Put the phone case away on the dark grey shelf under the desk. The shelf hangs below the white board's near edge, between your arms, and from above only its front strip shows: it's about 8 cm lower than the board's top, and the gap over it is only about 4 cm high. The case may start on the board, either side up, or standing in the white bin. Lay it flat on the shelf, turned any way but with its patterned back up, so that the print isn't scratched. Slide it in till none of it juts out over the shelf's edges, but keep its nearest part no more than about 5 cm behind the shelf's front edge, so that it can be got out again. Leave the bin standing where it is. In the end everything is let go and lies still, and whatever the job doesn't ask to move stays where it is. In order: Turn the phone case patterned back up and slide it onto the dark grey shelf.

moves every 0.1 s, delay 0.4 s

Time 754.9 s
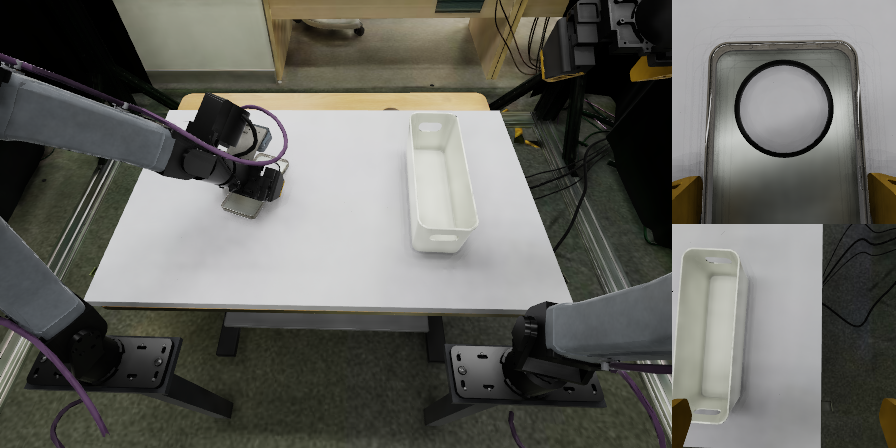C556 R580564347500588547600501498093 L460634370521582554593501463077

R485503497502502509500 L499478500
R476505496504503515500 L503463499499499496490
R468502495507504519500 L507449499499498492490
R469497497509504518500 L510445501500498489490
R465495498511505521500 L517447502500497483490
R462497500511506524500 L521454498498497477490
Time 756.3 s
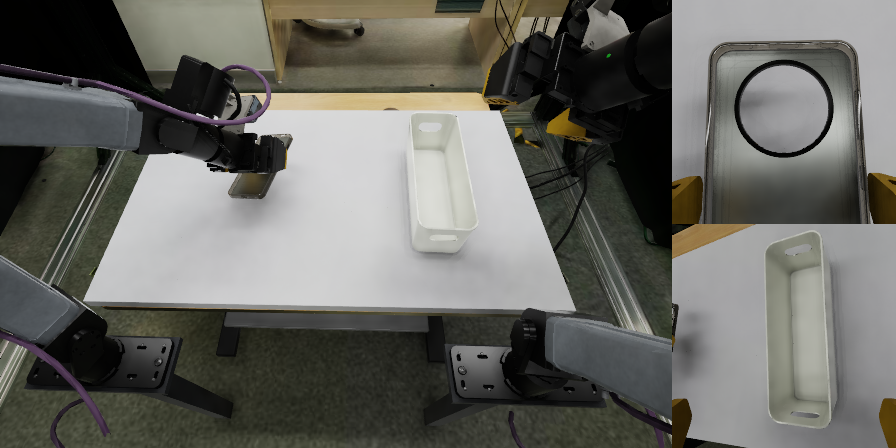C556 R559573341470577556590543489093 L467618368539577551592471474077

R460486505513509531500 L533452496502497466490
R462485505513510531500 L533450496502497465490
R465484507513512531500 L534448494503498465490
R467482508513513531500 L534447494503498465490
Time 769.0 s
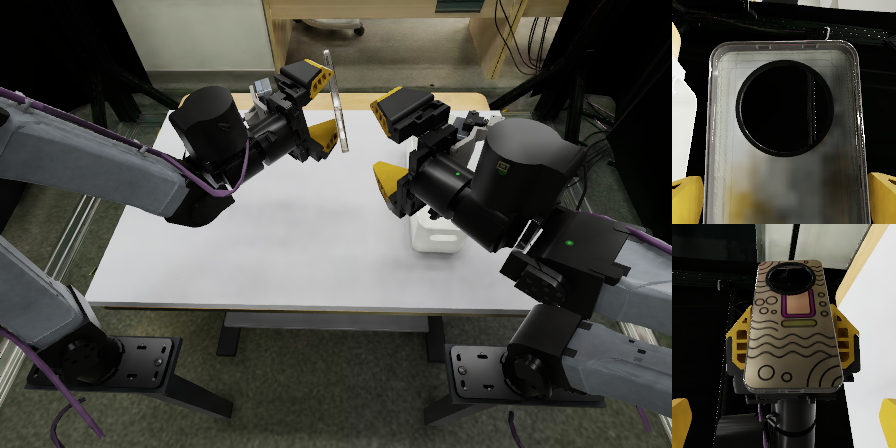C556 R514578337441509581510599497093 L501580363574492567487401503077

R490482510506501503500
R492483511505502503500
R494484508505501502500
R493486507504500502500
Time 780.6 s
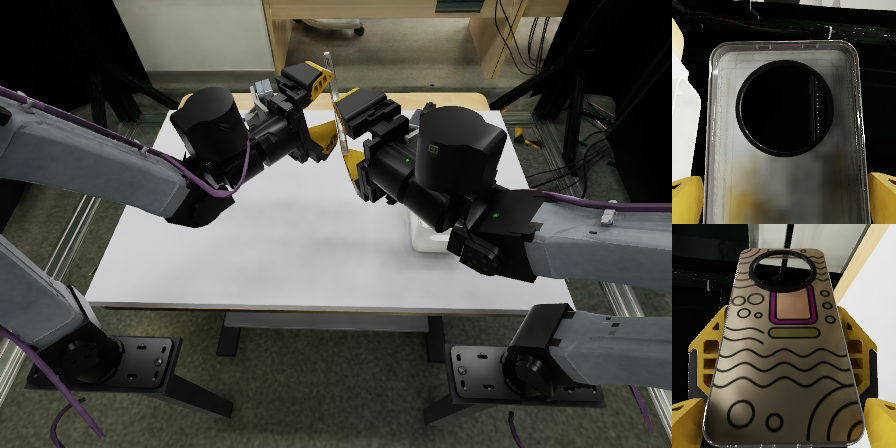C556 R504581345443511581514599496077 L501581363574493566489401502077

R498498499 L501497499
R498498499 L500497499
R498498499 L500497499
R498498499 L501497499
R498498499 L501497499
R498498499 L500497499
R498498499 L500497499
R498498499 L501497499
R498498499 L501497499500500499516
R498499499 L501497499500500499516
R499499500 L500497499500500499515
R501497501
R503495502
R503495502502503500490
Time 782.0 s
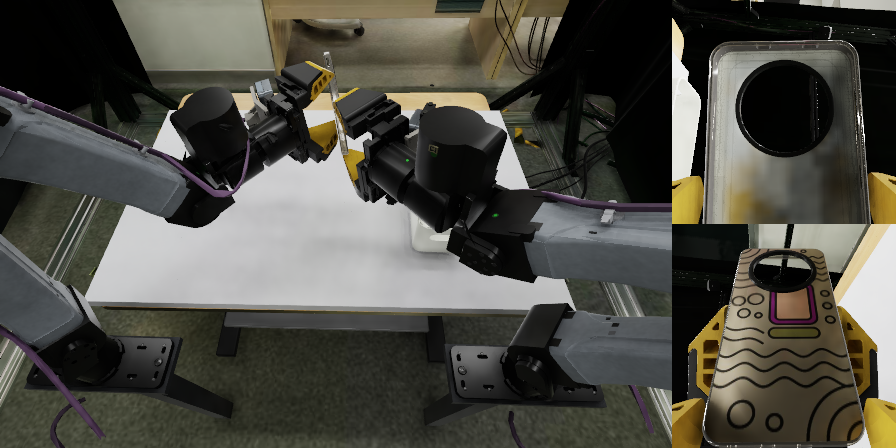C556 R503582345442511581514599496077 L501581363574493566488401502084

R504495503502503500490 L492502492
R504495503502503500490 L483503484
R504495503502503500490 L471505475
R504495503502503500490 L464505471501500502500
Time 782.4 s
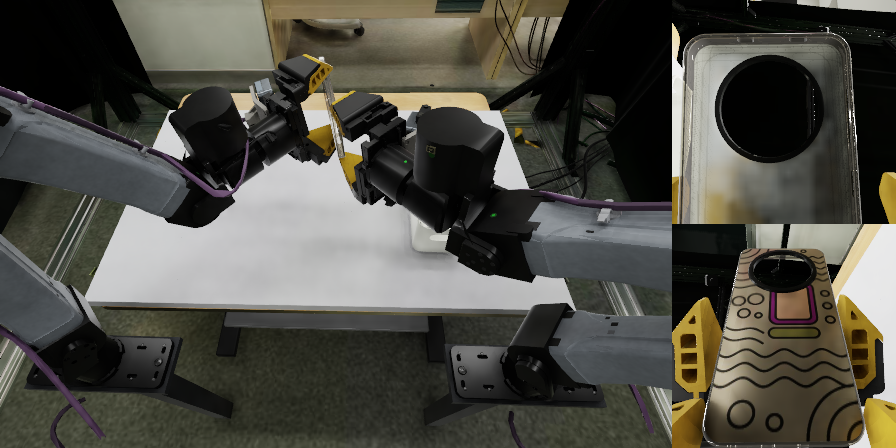C556 R502582345440512579513599495077 L501580363574492566487401503092

R504495503502503500490 L466504473501500503500
R502500494504502496490 L467505493502497510500
R500505485505500492490 L467508510502495519500
R498512473508498486490 L470515522500494526500
R499519465509497481490 L476522524498495530500
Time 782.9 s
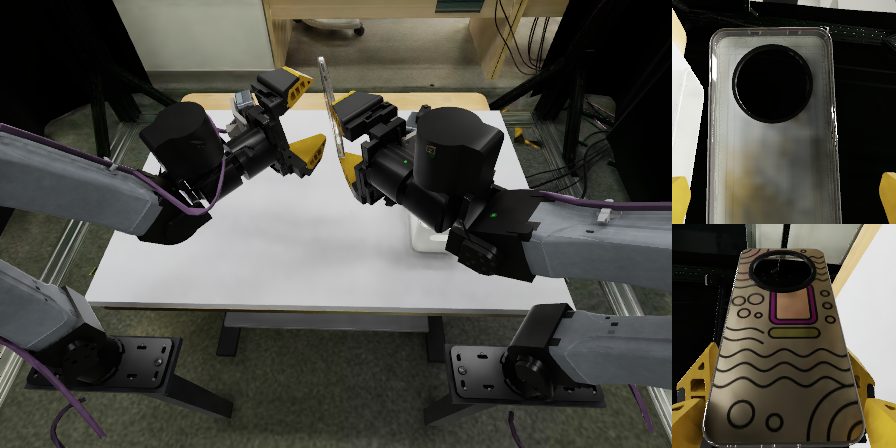C556 R502582345440512579513599495077 L493581356574492567487401503092

R503519473508499482490 L488520517498499526500
R505523474508501479490 L487520516497499526500
R506528472508501476490 L483519516497499527500
R506528475507501478490 L485514514498499523500
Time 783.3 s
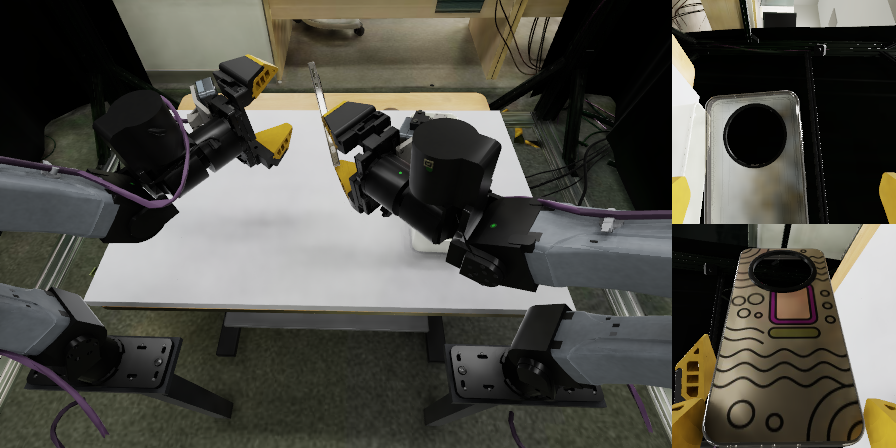C556 R500583339438512577518598499077 L481577360568496573497400497092

R507530475507501477490 L482510514499499524500
R508531474509502475490 L480511514498500526500
R507528477507501477490 L482510511498500523500
R508529476508501476490 L479508511498500523500
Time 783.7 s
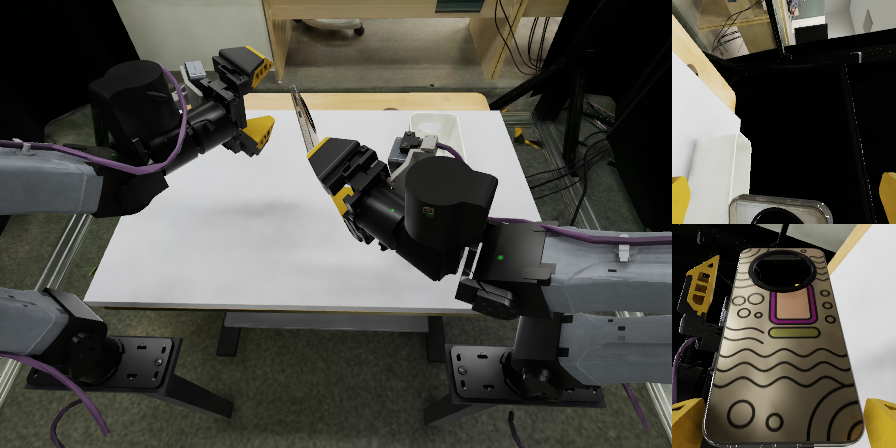C556 R497586328434514574530595509077 L476579368563510577518402498092

R510531475510502475490 L477511510496500525500
R510528479509502477490 L479510508496500522500
R509532478510502475490 L476508508496501523500
R510535478511503473490 L473511507495501525500
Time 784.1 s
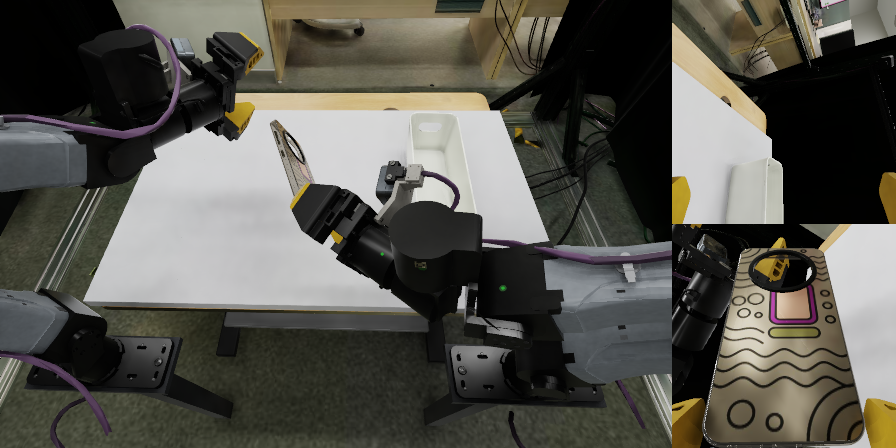C556 R494591319433519571542589516077 L470579374557519580534406498092

R510531481510502475490 L475511505495501522500
R509527479511502476490 L472510503494501523500
R508522479512502476490 L469513501492502526500
R506517482511502480490 L472512501492502522500
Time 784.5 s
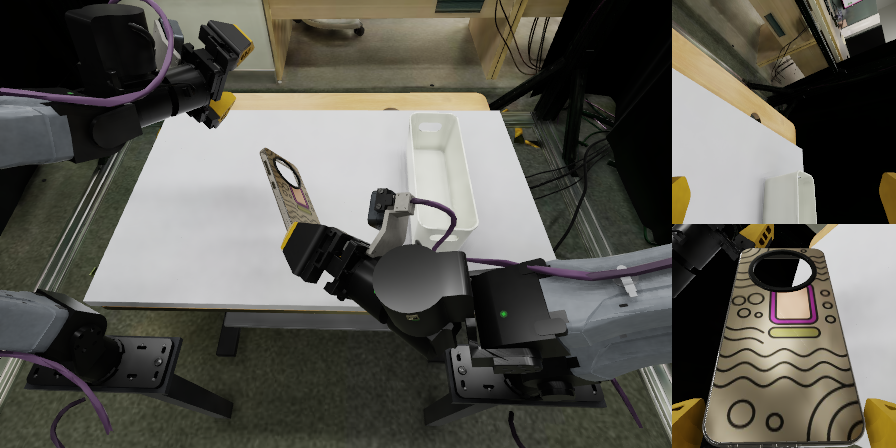C556 R493596309433525570555580524077 L462578379549530582552415500092

R506517480511502480490 L467510497490502523500
R508519480512503479490 L464513492488503525500
R508516482511502481490 L468514491488503522500
R510517483512502480490 L467513485487505522500
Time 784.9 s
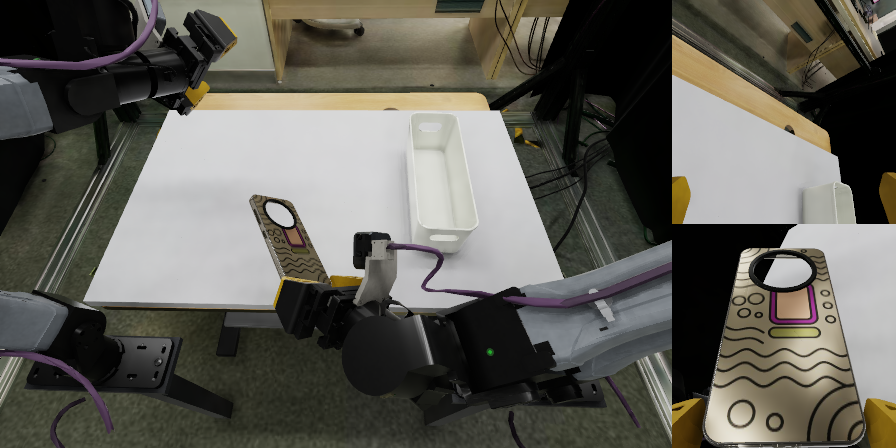C556 R491604298435533568568565534077 L453576383541539583567426502092

R511517483513502479490 L465513479485506522500
R510515484513502480490 L468511479485506520500
R511516484514501480490 L468508474485507519500
R513515486516501480490 L469507468483508519500
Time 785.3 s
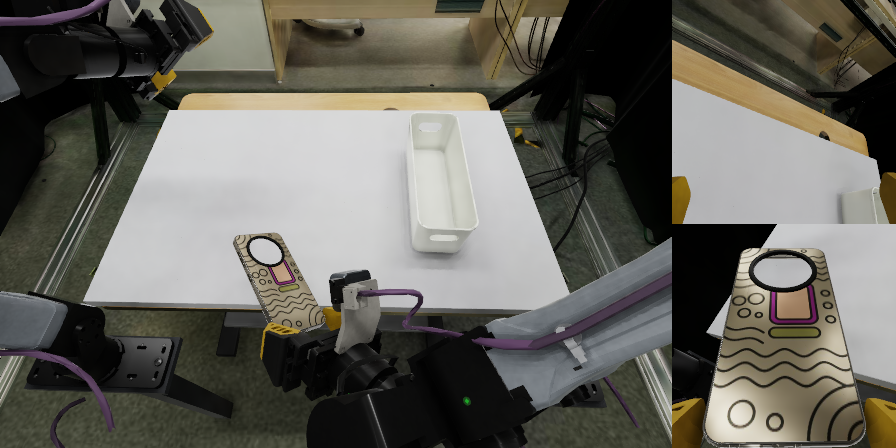C556 R489609288437539567575552540077 L443573384532548582580440505092

R512513487516500480490 L470508467483508518500
R512514487516500480490 L471505463483509517500
R512514487517499480490 L471505459482510517500
R512514487517498479490 L472505458481510516500
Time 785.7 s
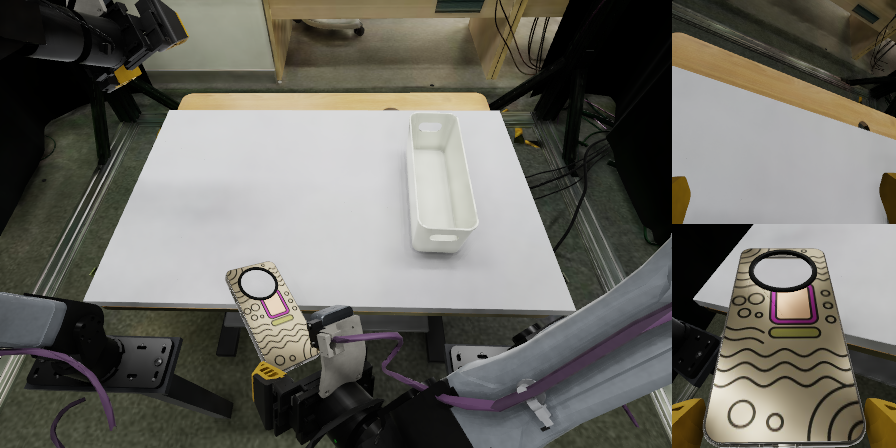C556 R487615279441545567580539545077 L432572381522559577589456508092

R513521490517498480490 L472503455481510515500
R514526495516499482490 L473503453480511514500
R514530497515499483490 L473505452479511514500
R514532502513499486490 L474505450479511513500
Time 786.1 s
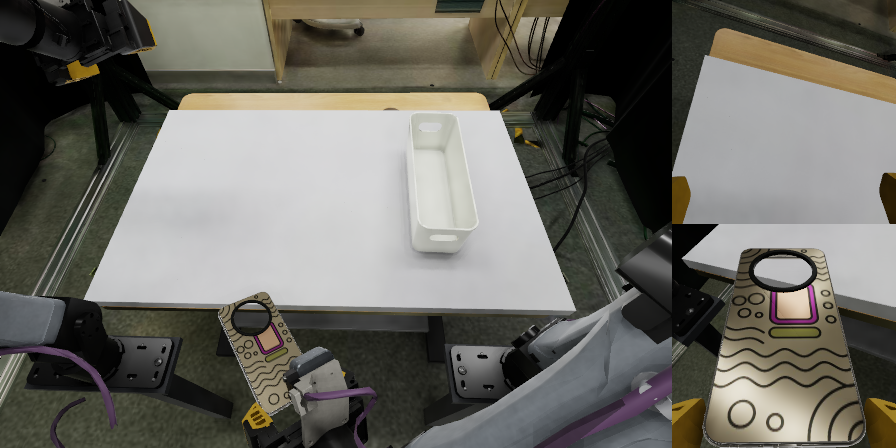C556 R485621269445550567583525549077 L421569375514569571596472509092

R513529506511499489490 L477507450478511512500
R512527508510499492490 L479509452478510511500
R510521508508499495490 L484510459480509509500
R510520508508499496490 L491513469482507505500
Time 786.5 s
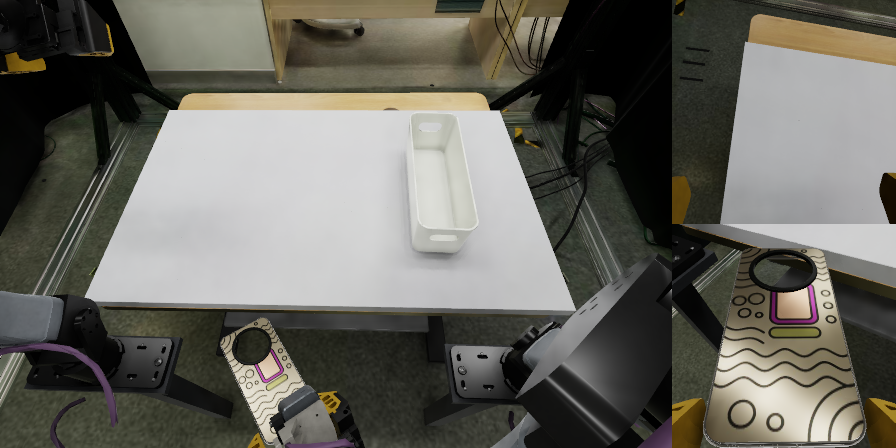C556 R485631263450552570584511553077 L410564366506577564599487506092

R511518509508500496490 L497516477485505503500
R512518510509500495490 L500516483487504501500
R513516511509499494490 L500514485489502500500
R512512510509499495490 L500513487490502500500
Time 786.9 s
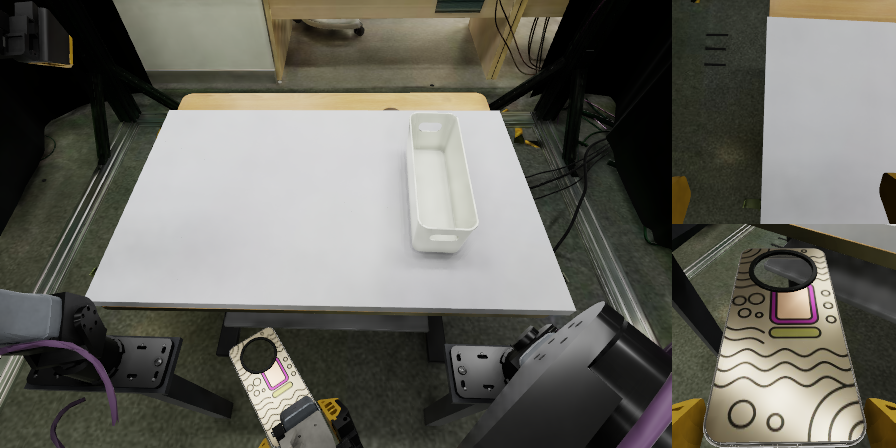C556 R485639263452552570585507553077 L403561357501583556600498500092

R512509510509499495490 L500513488490501500500
R514510512510499494490 L500512488491501500500
R514509512510499494490 L500512488491501500500
R514509512509499494490 L500512488491501500500
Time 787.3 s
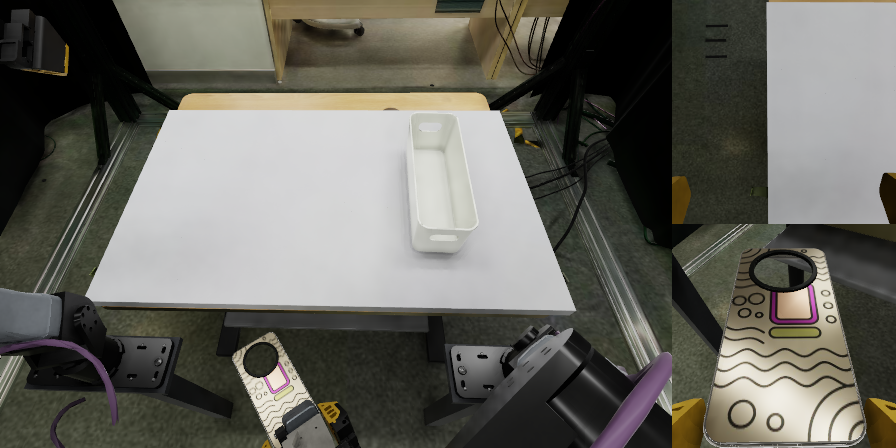C556 R485645263452552570585507553077 L403562355501585553600500498092

R515507512510499494490 L500512488491501500500
R515504512510499494490 L500512488491501500500
R515502513510499493490 L500511489491501500500
R515501513510499493490 L500509492493501499500
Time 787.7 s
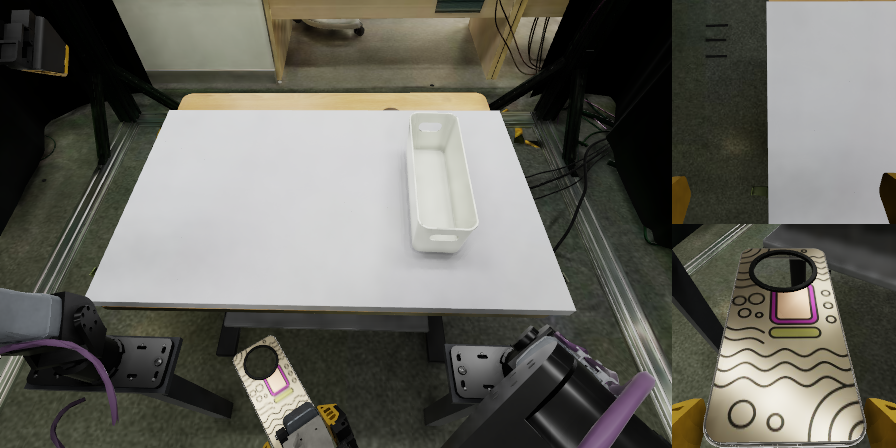C556 R484648262451552570585509552077 L403562355501585553600500498092

R515501513510499493490 L500506494496500499500
R516501513510499493490 L500502496
R516501513510499493490 L500501496
R516501513511499493490 L500501496
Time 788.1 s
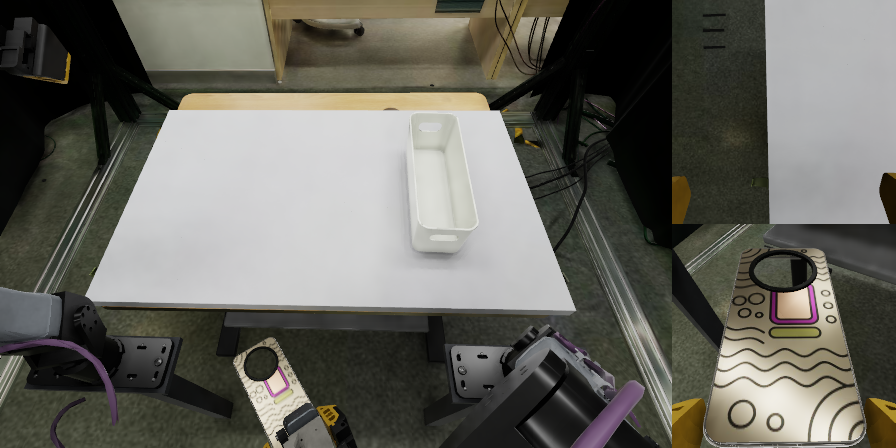C556 R484649262451552570585509552077 L403564353502588548600500497092

R516501513511499493490 L500501496
R516501513511499493490 L501501497
R516500513511499493490 L501501497
R516500513511499493490 L501501497
R515499513510499493490 L501501497
R514498513510500494490 L501501498
R514498513510500494490 L501501498
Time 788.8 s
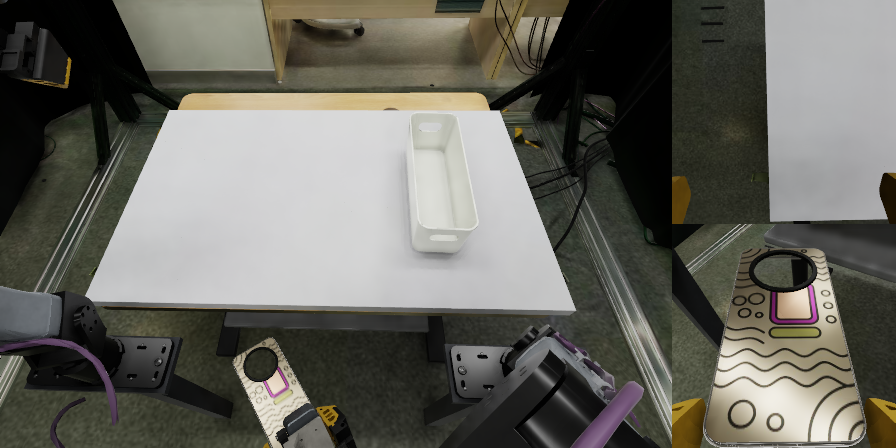C556 R484650262451553570585510553077 L403564353502589546600500497092

R513498513510500494490 L501501497
R513498513510499493490 L501501498
R513497513510499493490 L501501497
R513497513510499493490 L501501497
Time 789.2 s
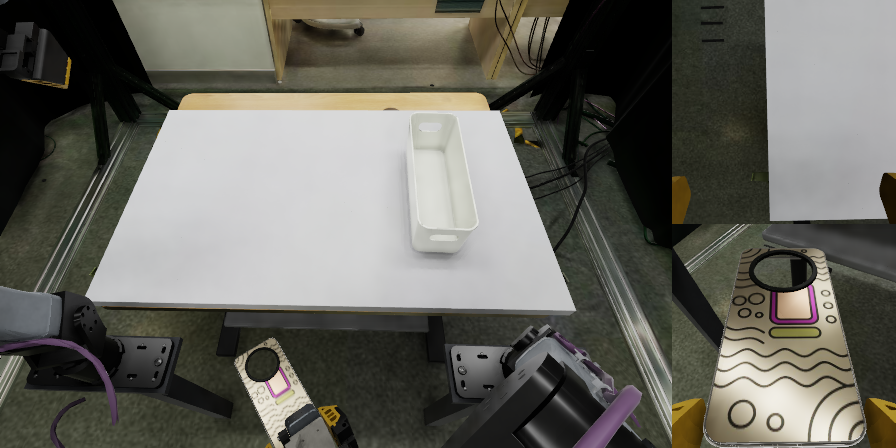C556 R485650262451552570585509553077 L403564353502589546600500497092

R513497513510499493490 L501501497
R513497513510499493490 L501501498
R513497513510499493490 L501501497
R512497512509499494490 L501501498
R510497510508499495490 L500501498
R507497507507499496490 L500501498
R505497505506499496490 L500501498
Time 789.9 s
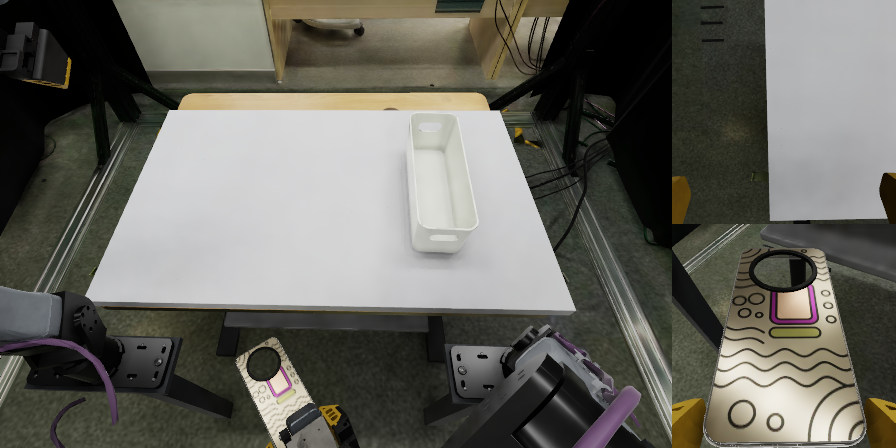C556 R485650262451552570585508553077 L403564353502589546600500497092

R505497505505499496490 L500501498
R505498504505499496490 L500501498
R504498504505500496490 L501501498
R502498513505504496490
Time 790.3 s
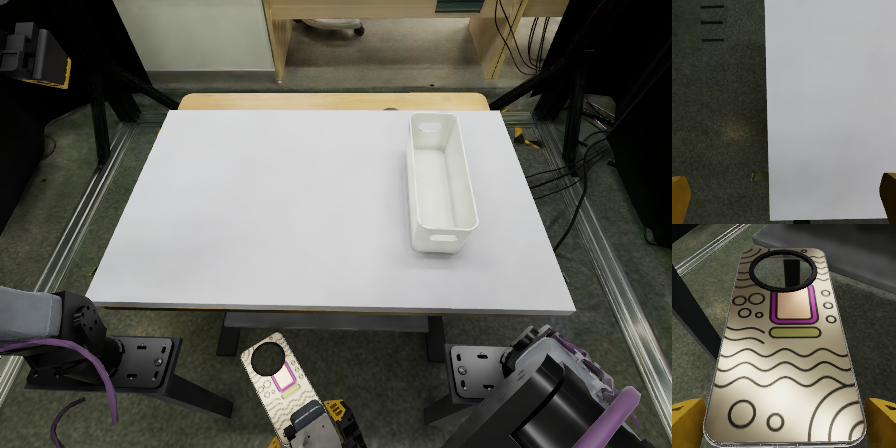C556 R487650264452551572585505553077 L403564353502589546600500497092

R499498522505509496490
R493498534505515497490
R489497543505521498490
R493497535504517498490
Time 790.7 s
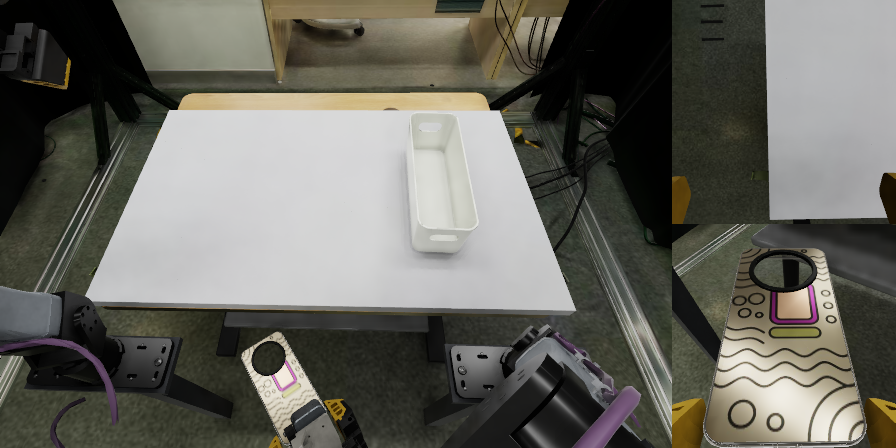C556 R487650264453551572585504553077 L403565352502589546600500497092

R496497536504517497490
R498497539504518497490
R496498543504519497490
R498499548504521497490
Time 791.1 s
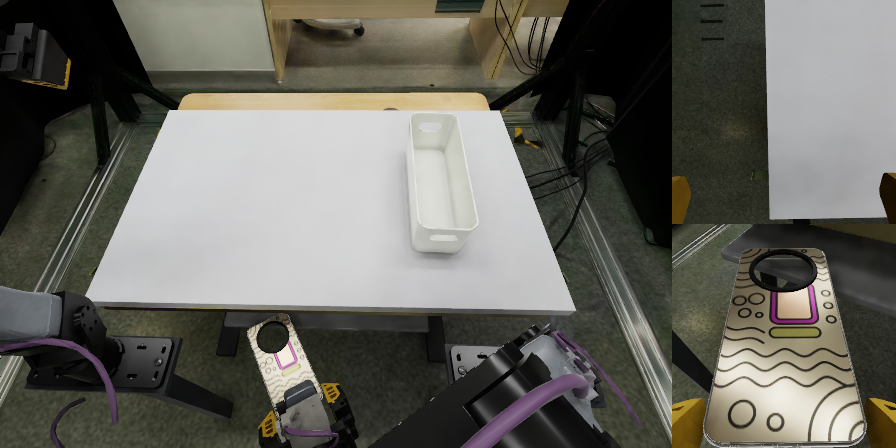C556 R485651273465550579592501540077 L403565352502589546600500497092

R502497534504514497490
R504497528503511497490
R504497526503510497490
R502498526503510497490
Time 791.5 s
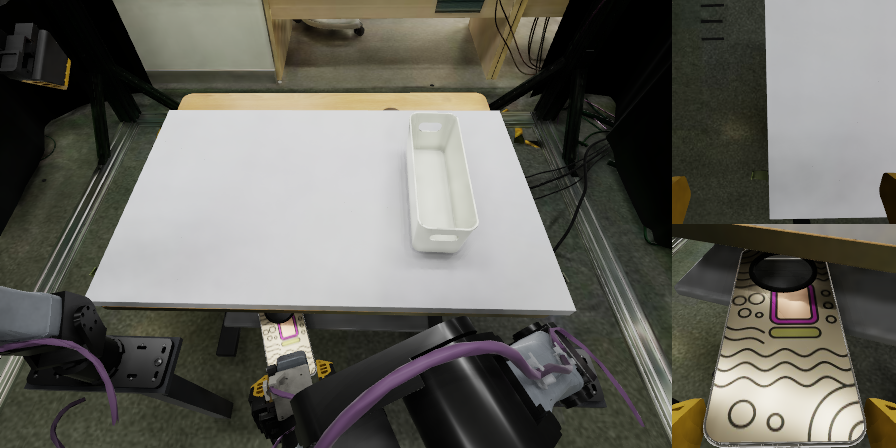C556 R482652284480549585597501522077 L403565352502589546600500497092

R501498522502508497490
R503497519502507497490
R503497515502506497490
R502497515502506497490
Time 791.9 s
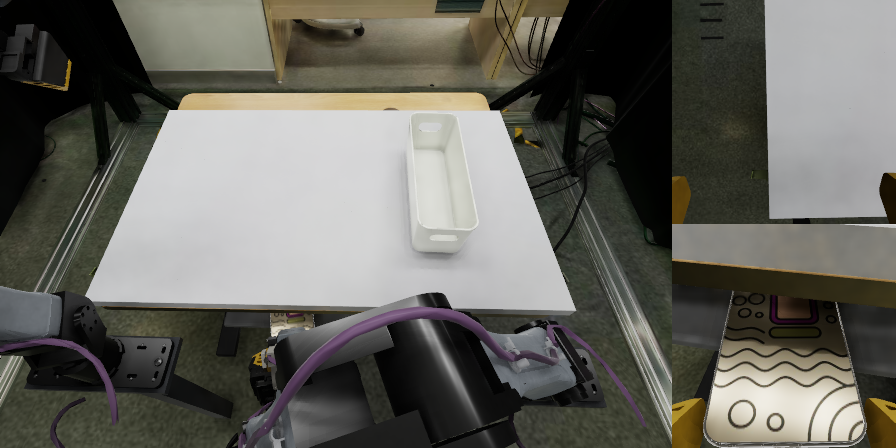C556 R482652293491548587599500510077 L403565352502589545600500497092

R502498516502506497490
R503497515502506496490
R503497514502505497490
R503497513502505497490
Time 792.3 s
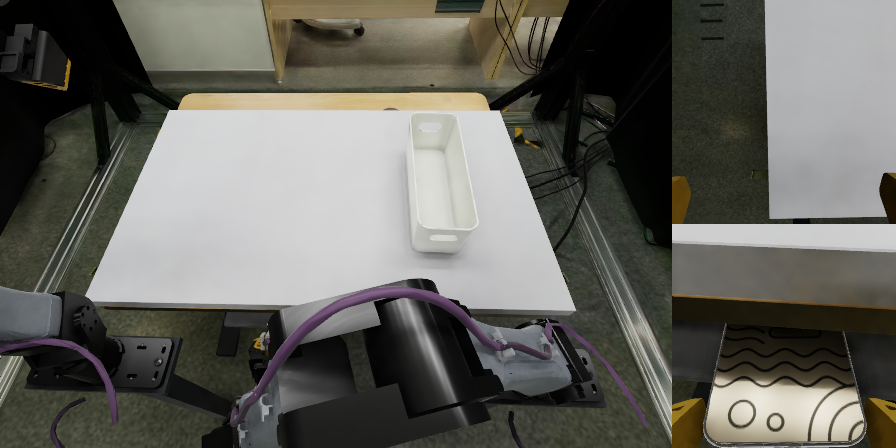C556 R482653298497548587600500504077 L403565352502589546600500497092

R503497512502504497490
R503497510502504497490
R503496507502503497490
R502496506502502497490
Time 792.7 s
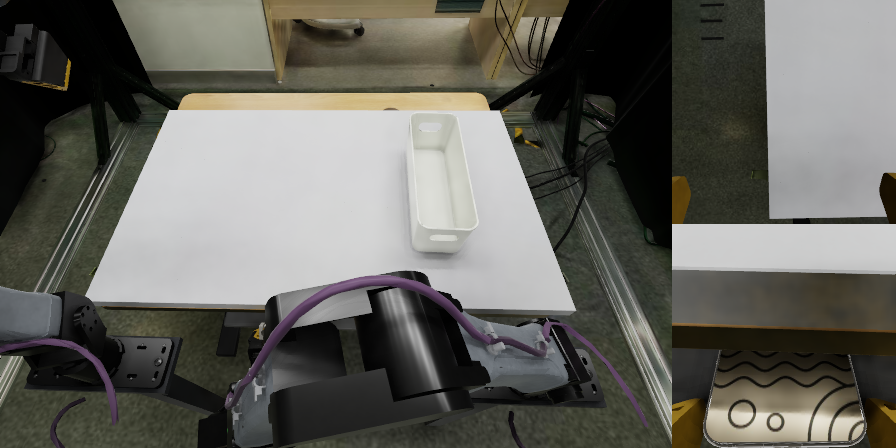C556 R482653301501548588600500499077 L403565352502589546600500497092

R503496505502502497490
R503496505501502497490
R503496505502502497490
R503496505502502497490
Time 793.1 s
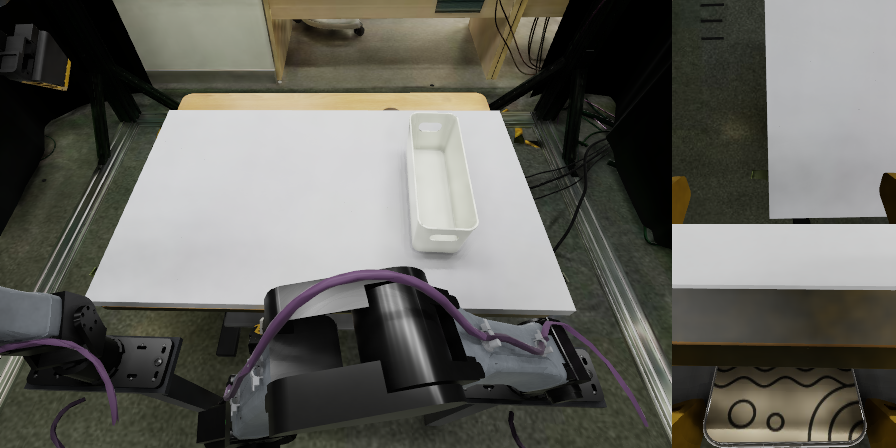C556 R482653302502548588600500497077 L403565352502589546600500497092

R502496505502502497490
R502496505501501497490
R502497505501501497490
R503497505501501497490
R502496505501501497490
R502496505502501497490
R503497505501501497490
R503496505501502497490
R503496505501502497490
R503496505501501497490
R503497505501501497490
R503496505501501497490
R502496505501501497490
R503497505501502497490
R503497505501501497490
R503496505501501497490
R503496505501501497490
R503497505501501497490
R503498508501502497490
R503500510501502497490
R503501514501501497490
R502503516501501497490
R502504515502500497490
R501503514
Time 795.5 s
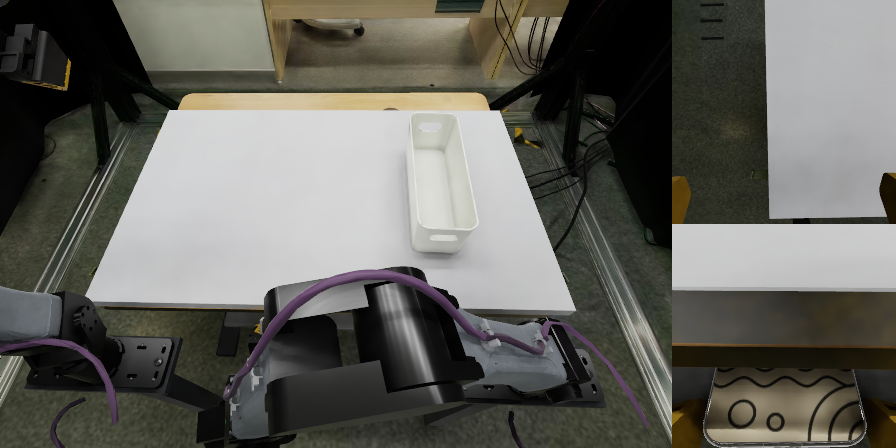C556 R482653303503548588600500497077 L403565352502589546600500497092

R501502510
R502501508
R502501506
R502500505
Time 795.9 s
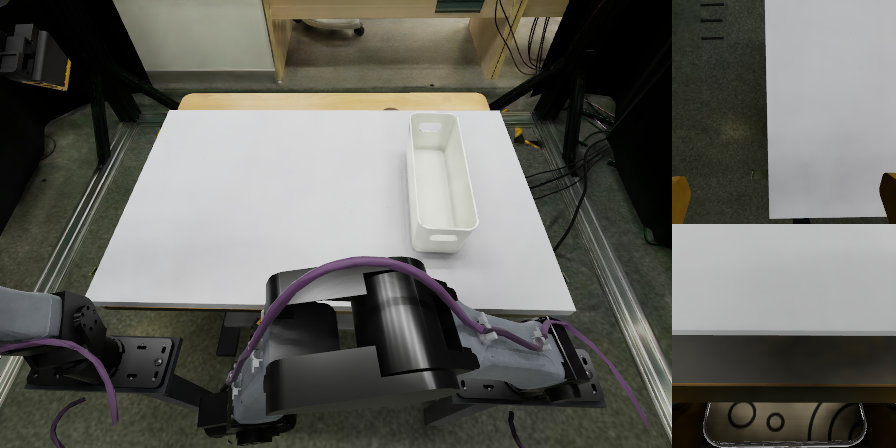C556 R483654306504548588600499496077 L403565352502589546600500497092

R502500505
R503500505
R503500505501501498517
R502500505501501498517
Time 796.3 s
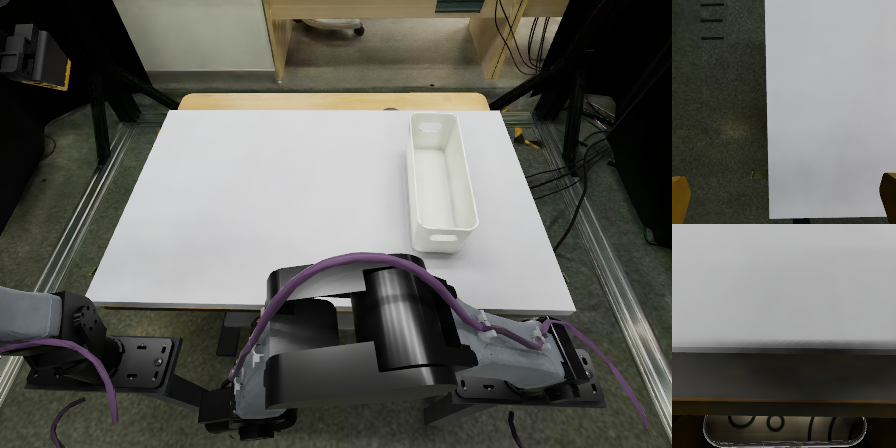C556 R482654307504548588600499496077 L403565352502589546600500497092

R502500505501501498516
R503500505
R502499498
R502498491
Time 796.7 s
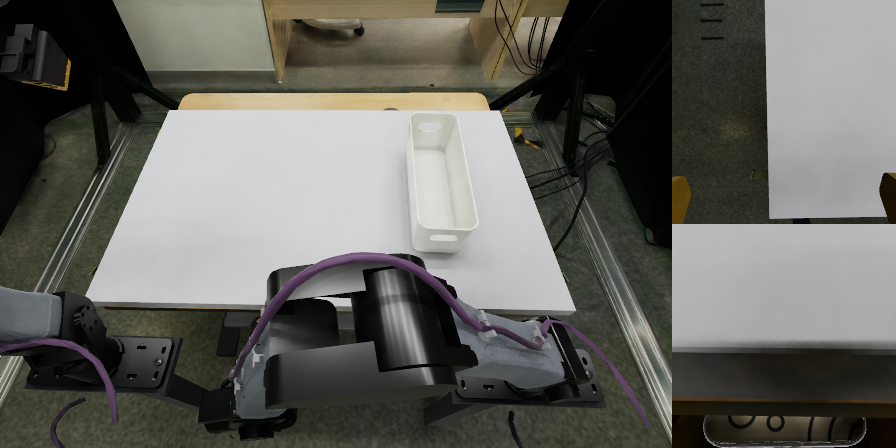C556 R482654307504548588600499496084 L403565352502589546600500497092

R502494479500500498500
R503489469499499498500
R506476464494496498500
R509466465489495498500
R511453468485494498500
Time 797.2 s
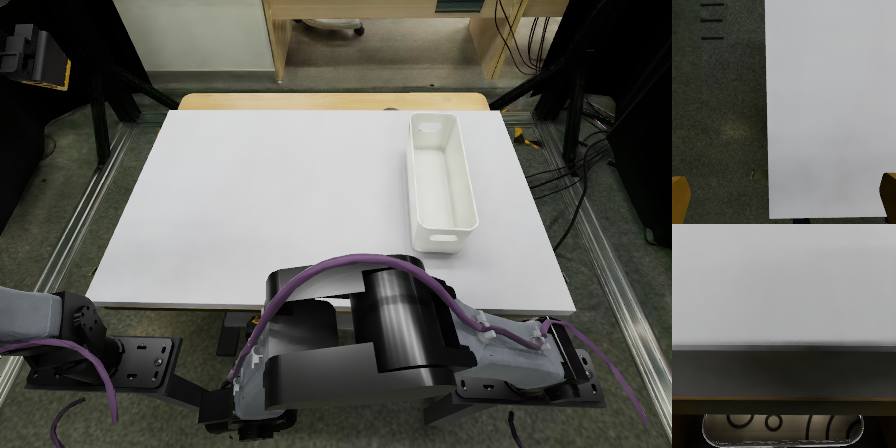C556 R482654306504547588600499496092 L403565352502589546600500497092

R509444469482492500500
R508460477487494498500
R510480487491496494500
R511497496495499491500
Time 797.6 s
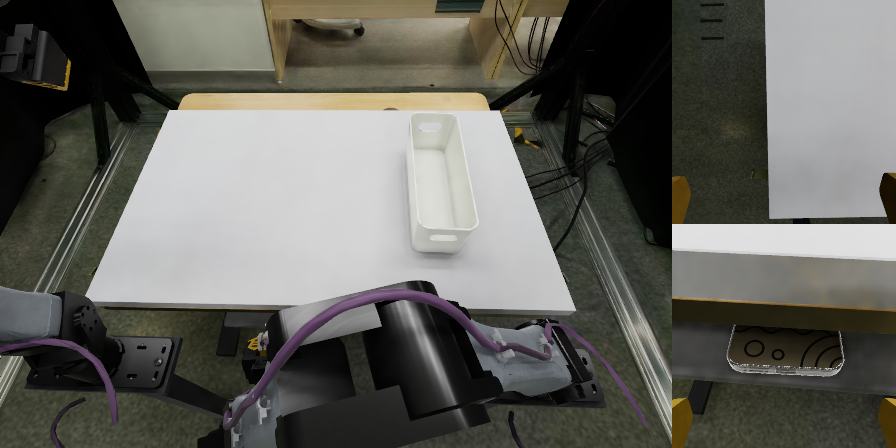C556 R482652296499549587600498502092 L403565352502589546600500497092

R512501499497500491500
R511500500498500493500
R510499500498500494500
R509499500498500494500
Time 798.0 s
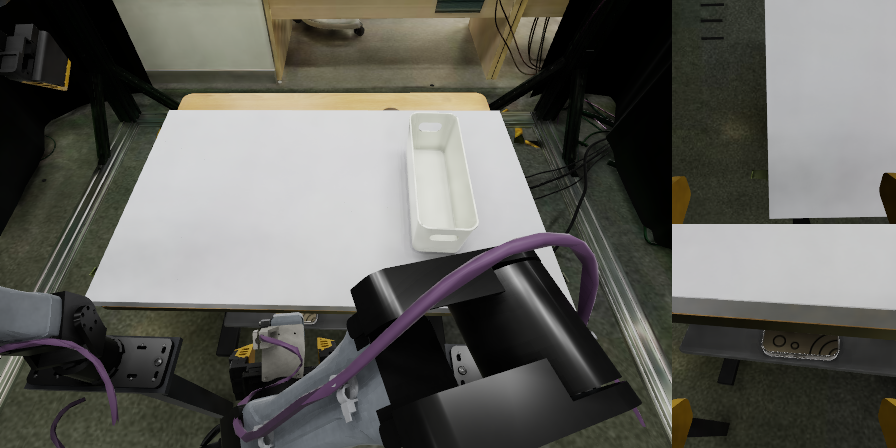C556 R482637289489559580599506509092 L403565352502589546600500497092

R509499500498500494500
R508498500498500494500
R508498500498500494500
R508498500498500495500
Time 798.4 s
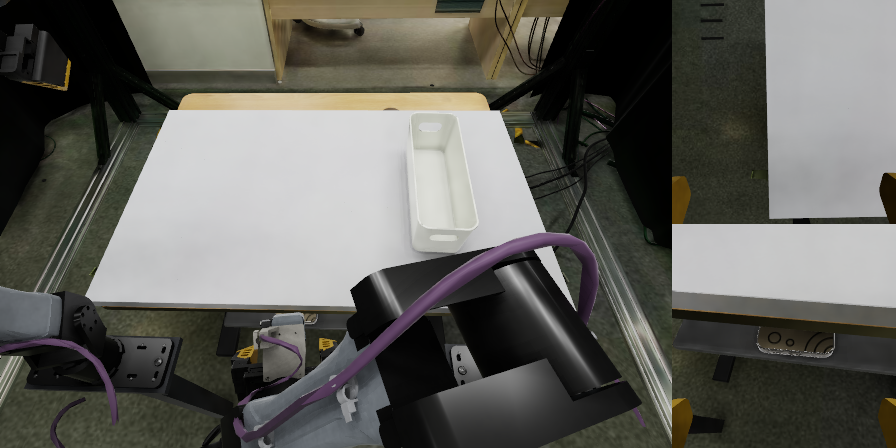C556 R482638288490560579599505509092 L403565352502589546600500497092

R508498500498500495500
R508498500498500495500
R508498500498500495500
R508498500498500495500
R508498500498500495500
R507498500498500496500
R505497500499500497500
R502496500
R500495500
R500495500
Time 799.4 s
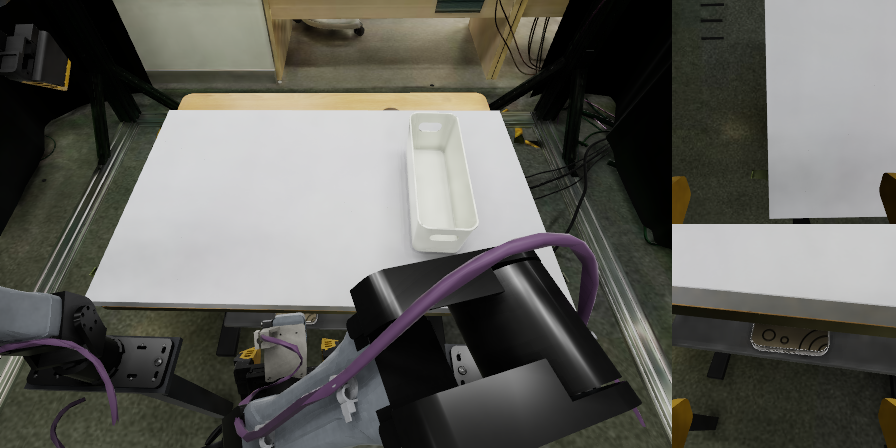C556 R484638288492561579600501509092 L403565352502589546600500497092

R499495500
R499495500
R499495500
R499495500
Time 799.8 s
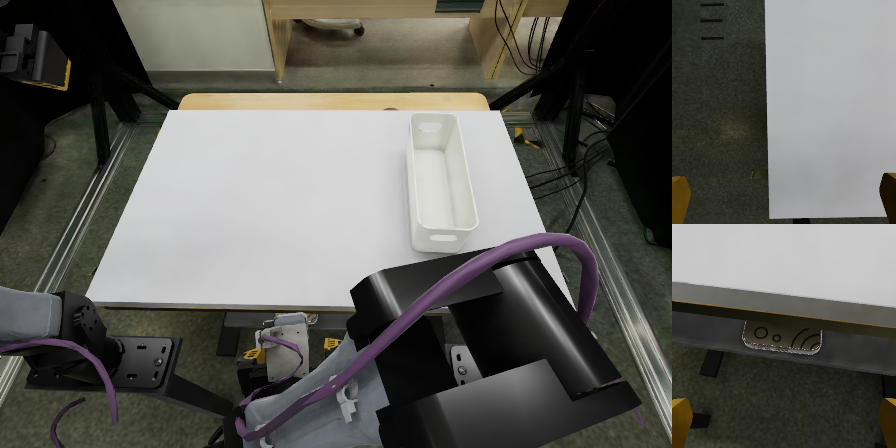C556 R485639288493561579600499510092 L403565352502589546600500497092

R499495500
R499495500
R498495500
R498496500
R498498499
hold
R498499499
R498499500
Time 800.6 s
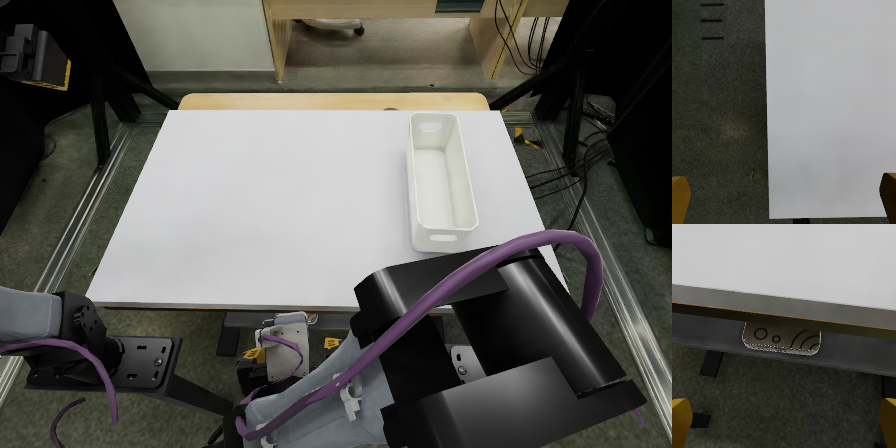C556 R485638288493562578600499510092 L403565352502589546600500497092

R498499500
R498499500
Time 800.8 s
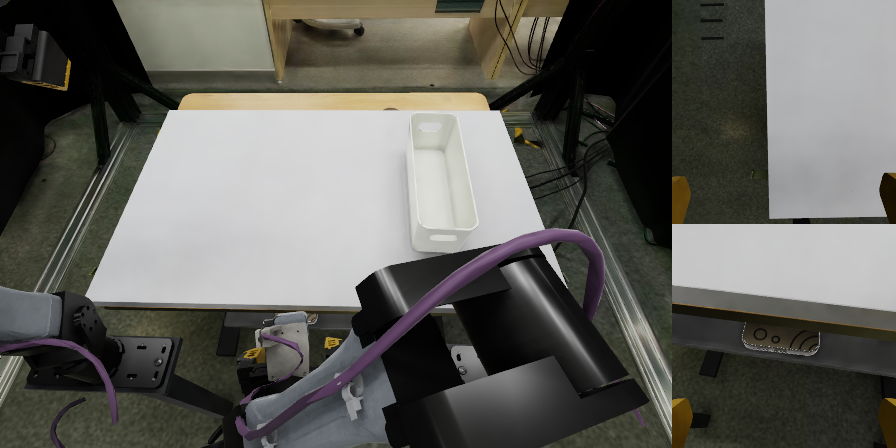C556 R485638288493562578600499510092 L403565352502589546600500497092

done
